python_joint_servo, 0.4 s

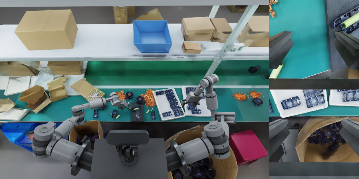R joints 131 -52 -82 -99 51 138 28, 407 -469 296, 2 2 -100, -2 -100 -2, 74. L joints 35 89 -22 -55 -55 61 -56, 499 64 50, 9 -26 -96, -18 -95 24, 65. Camera -162 -30 1439, 54 1 -84, 0 -100 -1
right.servo_j([2.281, -0.907, -1.425, -1.733, 0.898, 2.412, 0.493])
right.gripper.move(0.074)
left.servo_j([0.611, 1.545, -0.382, -0.961, -0.968, 1.065, -0.975])
left.gripper.move(0.065)

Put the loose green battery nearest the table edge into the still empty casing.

right.servo_j([2.282, -0.903, -1.423, -1.728, 0.900, 2.411, 0.488])
left.servo_j([0.628, 1.521, -0.415, -0.985, -1.010, 1.172, -1.355])
left.gripper.move(0.067)
